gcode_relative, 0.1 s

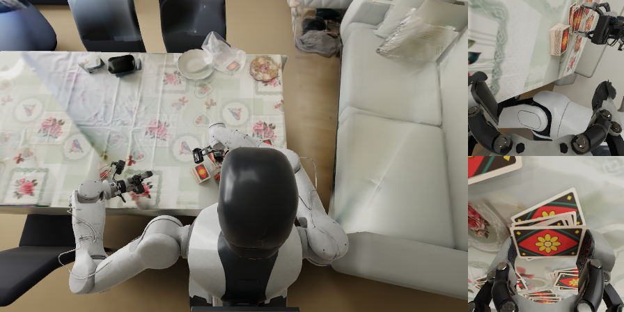R 426 119 26, -2 10 -99, 96 28 1, 81. L 270 424 115, 39 -72 -58, 28 -50 82, 120. Camera -16 34 1228, 35 0 -94, 1 -100 0

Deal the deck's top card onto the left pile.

T1 G91 G1 X-0.7 Y0.2 Z-1.4 A0.0 B0.0 C0.0 S79.1
T2 G91 G1 X0.0 Y0.0 Z0.0 A0.0 B0.0 C0.0 S120.1
